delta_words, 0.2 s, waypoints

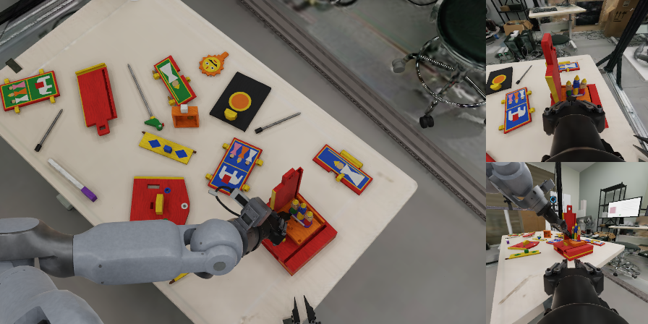R 121 1291 272, -14 21 97, 99 1 14, 20. L 104 1267 454, 53 72 45, 66 -1 -75, 0. Camera 1335, 0 91 42, 100 0 0

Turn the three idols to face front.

R right 0 tipaway 0 close 1 L right 1 away 2 tipaway 0
